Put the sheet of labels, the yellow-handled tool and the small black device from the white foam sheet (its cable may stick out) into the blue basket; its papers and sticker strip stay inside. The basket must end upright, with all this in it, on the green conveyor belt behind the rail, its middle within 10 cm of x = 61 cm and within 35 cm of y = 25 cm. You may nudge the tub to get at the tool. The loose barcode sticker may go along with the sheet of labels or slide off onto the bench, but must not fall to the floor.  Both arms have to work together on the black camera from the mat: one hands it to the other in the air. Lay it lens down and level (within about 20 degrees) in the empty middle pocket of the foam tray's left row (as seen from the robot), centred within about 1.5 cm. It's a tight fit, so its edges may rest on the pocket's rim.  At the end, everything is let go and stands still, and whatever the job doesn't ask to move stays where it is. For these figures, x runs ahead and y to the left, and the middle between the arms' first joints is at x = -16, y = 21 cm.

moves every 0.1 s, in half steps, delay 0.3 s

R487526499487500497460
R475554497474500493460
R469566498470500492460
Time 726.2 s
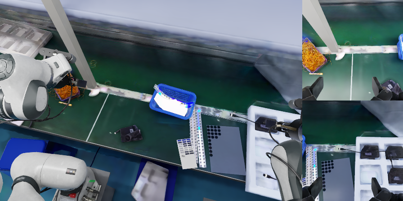C561 R622675317514588545597497476089e571626175 L420674367512587547597500474089e402627216

R473560500472500492460
R474556493471500490462
R470558494471500488471
R472558492470500486480
R473556489470500484489
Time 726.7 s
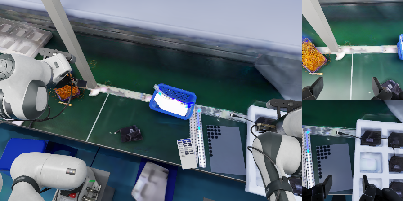C561 R616689315519595524597486479054e571618183 L420674367512587547597500474089e402627216

R473554487471498480500
R472554485473496477500
R476552483474496473500
R478548484475496470500
R479542486479494470500
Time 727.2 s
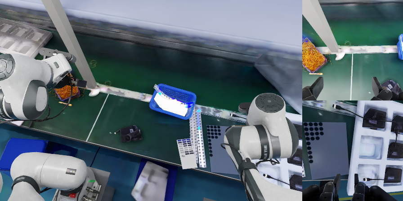C561 R608705312534594498593466487029e571608198 L420674367512587547597500474089e402627216

R481536488483492469500
R483532487485488466500
R482532492487488466500
R481530496491486467500
R481526498493484467500
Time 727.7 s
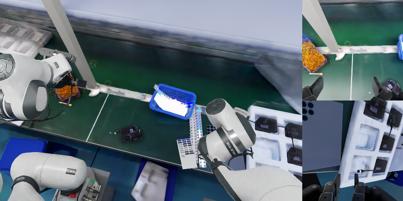C561 R603717307559579484580440503029e569603214 L420674367512587547597500474089e402627216

R479522498497482468500
R476522501500480469500
R474522503502478471500
R472522504504476471500
R469522507506474472500
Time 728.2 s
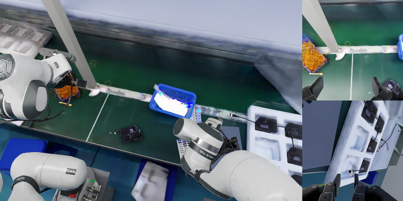C561 R597725305582556490557420519029e569601233 L420674367512587547597500474089e402627216

R465522507507472476500
R460524506508472478500
R460522504510470479500
R456526503510468481500e476552597
R453528502511468485500
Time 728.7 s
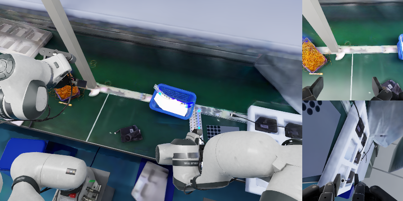C561 R589730306593534515530408526029e573604260 L420674367512587547597500474089e402627216

R449526499512466487500
R448528497510466490500
R449530490510466492500
R446530485509466494500
R444530479510466498500
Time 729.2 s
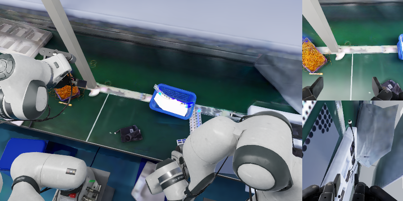C561 R576737306587518546508403523029e565617282 L420674367512587547597500474089e402627216

R446530475508466500500
R447532472506466501500
R449534472507468503500
R453536471505470505500e430546480
R455540471505470505500e433544475
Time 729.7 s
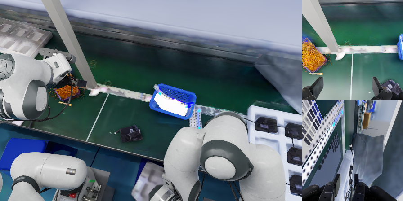C561 R561745300568512572499401517029e548631287 L420674367512587547597500474089e402627216

R457542468503468505500
R460546466502470508500
R480528484501486506500
R483522489501488504500
R477526488499486504500
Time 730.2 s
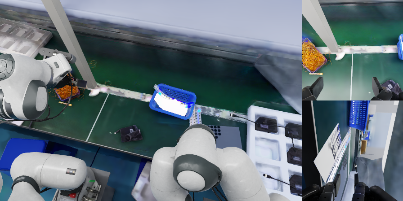C561 R549756291543512590500401513029e531643282 L420674367512587547597500474089e402627216

R477532478499482504500
R487518486503490503500
R491516498502496502500
R496520501500496500500
R496522499
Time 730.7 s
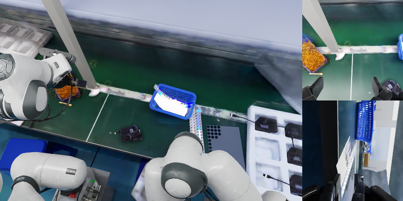C561 R544763287529514595502401514029e524651279 L420674367512587547597500474089e402627216

R495516497500496502500
R493514497e487508486
R496514499500496502500e487510486
R496516499
R496514499
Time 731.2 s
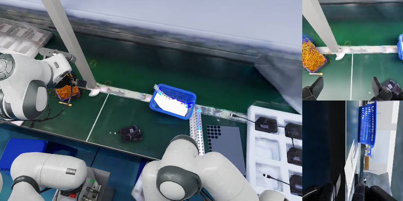C561 R542767286526514595503401514029e521655278 L420674367512587547597500474089e402627216

R498510500
R498504500
hold
hold
R501500506504498499495
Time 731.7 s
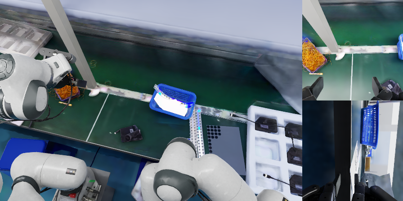C561 R542770286525514596504401514029e519657276 L420674367512587547597500474089e402627216

R502500512508498498495
R502502510506498499500
R500504508506500499500
R501500512508500498500
R502502510506500499500
R502502508506500499500
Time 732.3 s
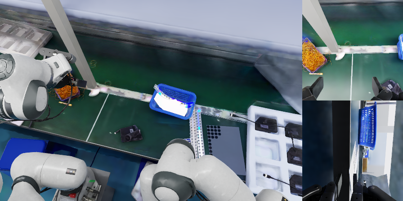C561 R542769288524510597502401510024e518659276 L420674367512587547597500474089e402627216

R501498512508500498500
R500502510506500499500
R502504508504500499500
R500500510506500499500
R502500512
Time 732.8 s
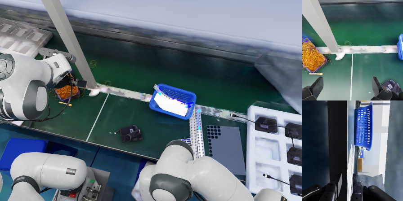C561 R542769291524504597501400504024e517662275 L420674367512587547597500474089e402627216

R502502510
R502500512502500500500
R502500512
R502500512
R502502512
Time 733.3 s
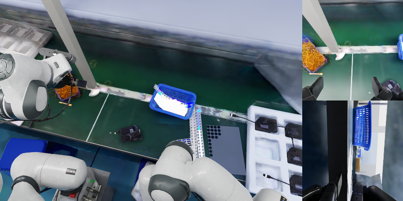C561 R543770293524501597500400501024e517664275 L420674367512587547597500474089e402627216

R502500512
R502500510
R501500506
R502500508
R502500510
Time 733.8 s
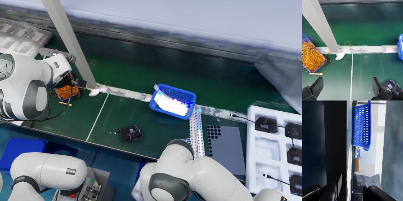C561 R544770296525500597500400500024e517664276 L420674367512587547597500474089e402627216

R502500512
R500500500
hold
hold
hold
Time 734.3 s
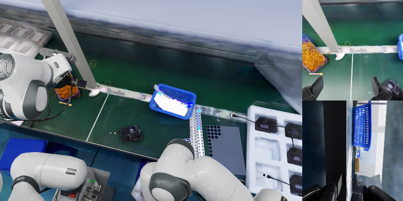C561 R544769296524500597500400500024e518663276 L420674367512587547597500474089e402627216

hold
R500500498
R499500496500500500476
R499500496500500500476
R500500498500500500478
R500500500500500500488
R500500500500500500491
R500500500500500500491
R500500500500500500491
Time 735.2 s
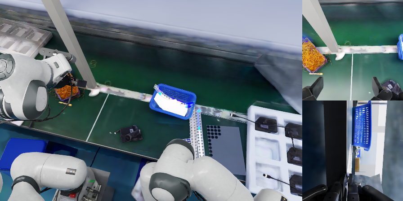C561 R543770296525500597500400500009e518662276 L420674367512587547597500474089e402627216

hold
R501476496
R502452491
R500434500492508500491
R499436516484518499491
R501440533478526501491
R502440536476526501491
R498442531474520501491e602370480
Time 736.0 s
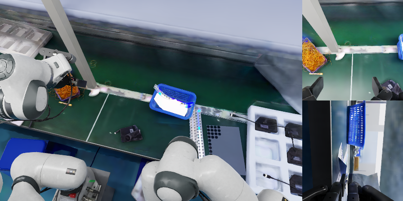C561 R543760295528503596499400503009e523652276 L420674367512587547597500474089e402627216

R496440528472514502491e606370451
R495438526470508502491
R499438525468506503491
R498438527466504503491
R495436524466500503491
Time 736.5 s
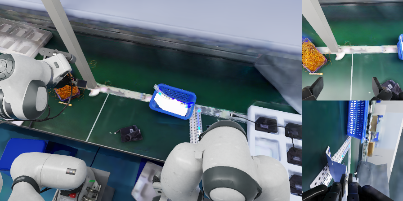C561 R542745304546525585503404526009e548620271 L420674367512587547597500474089e402627216

R492434522465494501491e560478205
R489432527462490502491e566508261
R482428532458486505491e580518338
R484432530460482502491e579514412
R491446524463480500491e567508461
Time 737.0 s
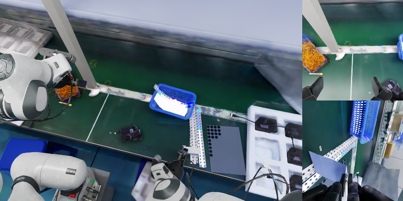C561 R541730310547548574504415552009e569601227 L420674367512587547597500474089e402627216

R492454522467478499491
R490460521471476498491
R488458521473474498491
R489464525475472497491
R488466529475472497491
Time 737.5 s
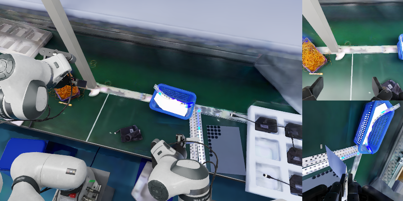C561 R537715317535570562492436577009e585603207 L420674367512587547597500474089e402627216

R486470540476472495491
R483472545478470494491
R481478555480468494491
R482480559482468494491
R480486561486470493491
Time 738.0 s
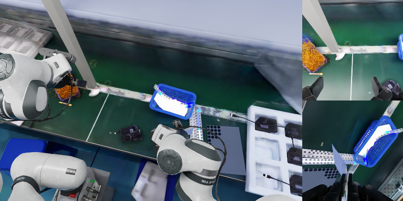C561 R534706325524582552468456584009e591602211 L420674367512587547597500474089e402627216

R479490564489470494491
R479494564491472494491
R481494565491474494491
R479494566492474493491
R480494568493474495491
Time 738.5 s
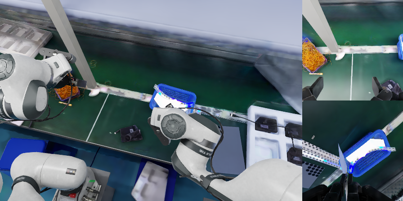C561 R529702341515587546442470576009e588599225 L420674367512587547597500474089e402627216

R481496565493474495491
R481498565493474495491
R481496565495474495491
R482496567495472495491
R488496539497484497491
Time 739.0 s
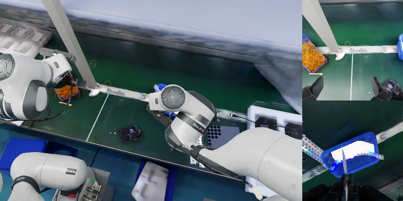C561 R525701359510590543424479561009e582599239 L420674367512587547597500474089e402627216

R489498533497488497491
R489496533497484495491
R491496545495484497491
R496498528498492498491
R495498515498494498491
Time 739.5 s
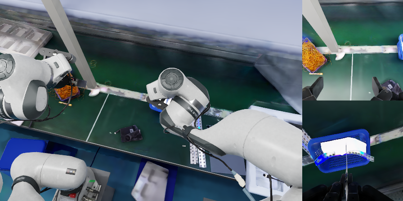C561 R521701371506591541413485547009e577600249 L420674367512587547597500474089e402627216

R495496515498490498491
R495496524498492498491
R496498521500494498491
R495498513500494498491
R497496513500494498491
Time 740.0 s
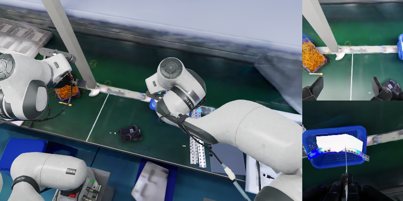C561 R519700378504592539409488539009e574602255 L420674367512587547597500474089e402627216

R499498515498494498491
R497498517498494498491
R498498511
R501498504
hold
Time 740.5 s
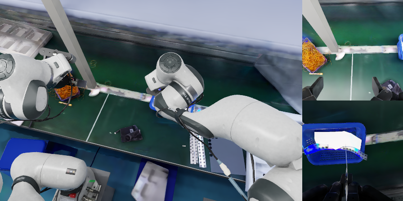C561 R518700382504592538407490534009e573603258 L420674367512587547597500474089e402627216

hold
hold
hold
hold
hold
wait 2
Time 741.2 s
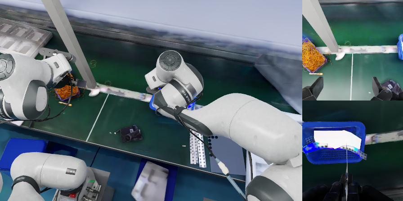C561 R518700383504592538406490534009e572603259 L420674367512587547597500474089e402627216

hold
R500528498
R500556498
R498576500
R499570504
R502562502
R506564501
R512562499
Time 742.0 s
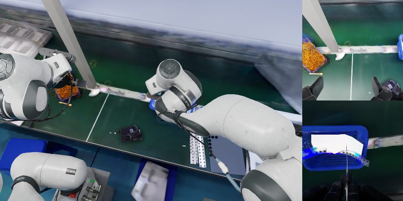C561 R518712382503593538406490533009e571605262 L420674367512587547597500474089e402627216

R518558498
R525548495
R531548491
R535546491
R536546488
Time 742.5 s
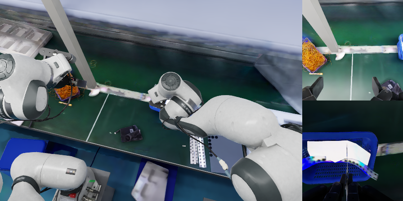C561 R521728381503593538406490533009e569608268 L420674367512587547597500474089e402627216

R536542488
R538540488
R541536489503500503491
R541534489503500505491
R525520493
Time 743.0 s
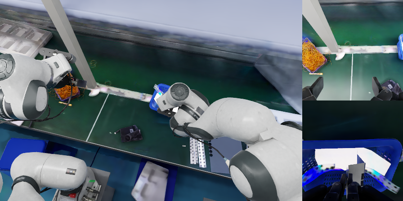C561 R531740377504593538406490533009e569609271 L420674367512587547597500474089e402627216

R519516494503500505491
R518514496504500507491
R527520490504500507491
R516512497
R506506499
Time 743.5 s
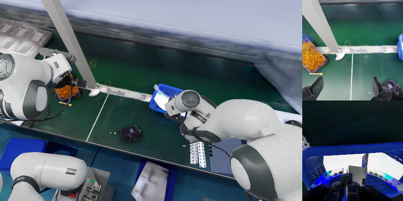C561 R539746375499592540407485533009e571609273 L420674367512587547597500474089e402627216

R508508498500500502491
R516512497501500504491
R514510497
R512508498503498503491
R510508498
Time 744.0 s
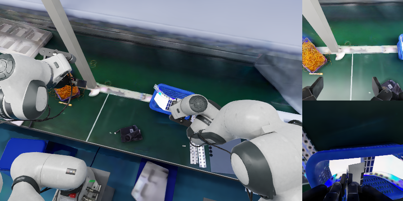C561 R543748373496591541408481533009e572610274 L420674367512587547597500474089e402627216

R510510498501500504491
R502506500
R498500502
R498500502500500498518
R500500502500500498518
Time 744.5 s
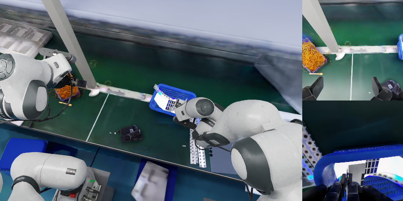C561 R546750372493590542408477533009e573611275 L420674367512587547597500474089e402627216

R500500502500500498518
R500500500500500500509
hold
hold
hold
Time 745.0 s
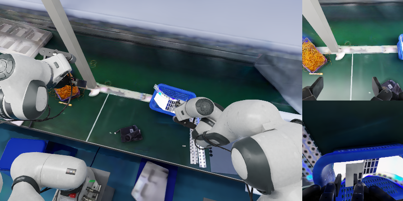C561 R546750372493591542408478533027e573611275 L420674367512587547597500474089e402627216

hold
hold
hold
hold
hold
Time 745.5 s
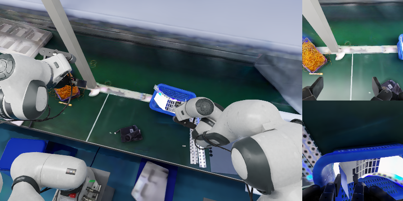C561 R546750372493591542408478533027e573611275 L420674367512587547597500474089e402627216

hold
hold
hold
R501472494 L483516514496484501460
R501444487 L465532528492468500460
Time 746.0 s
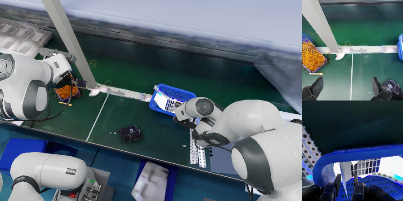C561 R546750372493591542408478533027e573610274 L420674367512587547597500474089e403627217

R505424487 L455544540490462502460
R504428489 L461540539492464502460
R503436493 L462538535494464501460
R505436495498502500500 L460542533494464501468
R526446486490510502540 L460546533494464501477
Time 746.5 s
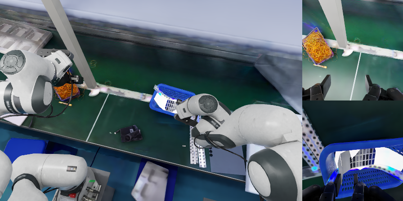C561 R546738371493590542408477533027e579605266 L413681372502590544600499497062e410620223

R543458481484518501540 L462546535495464503487
R559478477480522502540 L464548532497466505500
R563490479478524505540 L463552530497466503500
R564502476477524507540 L465554526498468502500
R563500477477524507534 L467554525498470502500
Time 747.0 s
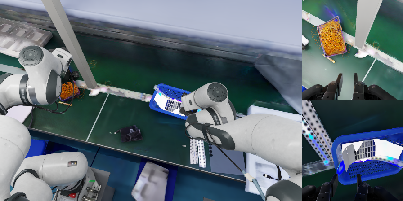C561 R553725368495593536413479544043e581600252 L403693380488592537595500530025e420609239

R557500470477526505525 L472556522501470504500
R555500468477528507516 L472560522500470502500
R548498465475526509508 L474562520500472502500
R545498462476526511500 L475562518500474502500
R536496460476526513500 L478562513500474502500
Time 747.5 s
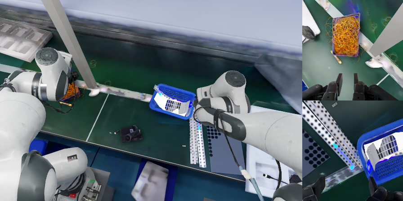C561 R570725360496599516428486568085e583600248 L394708386477592530582502557025e425602258

R534496458478526513500 L481564508502474502500
R528496459479524515500 L483566506502476502500
R524496460477524515500 L484566503502478500500
R516498462477524517500 L486566501502478500500
R513498467479524519500 L485566499502478500500
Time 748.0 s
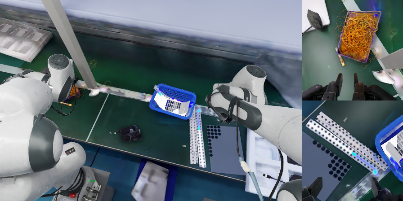C561 R581725349486599496449496586089e586600248 L388725388469592524565502576025e424600277

R507498468480524521500 L491568496502480498500
R505498466480524521500 L492566493502482498500
R500498471480524523500 L489566494502484498500
R497498476482522522500 L487566499502486500500
R496498480485522524500 L485566507500492500500
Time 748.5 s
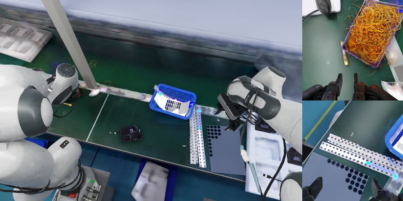C561 R584725339467593482470508595089e589600250 L384743386466593518548501588025e413601294

R494496483485522524500 L484568510
R493498485485522526500 L490538508
R490498490487522527500 L495510505
R489498498490522529500 L499490504
R492498500490522529500 L502496500
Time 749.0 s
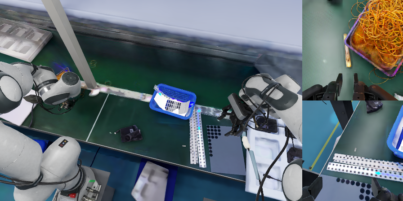C561 R583724332443579478489519598089e592601254 L381760386466593514541500591025e390607307

R495496505490522531500
R498496509492520530500
R501494512494520530500
R499492516496520529500
R504482520498520531500
